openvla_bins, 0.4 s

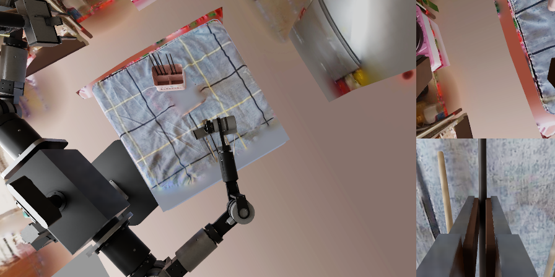R 4 -38 1360, 0 3 100, 92 -40 1, 4. L -516 -416 990, 39 -27 88, 21 96 20, 74. Camera 1387, 0 -4 -100

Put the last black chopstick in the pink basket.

110 89 68 172 115 133 0 128 128 128 128 128 128 255
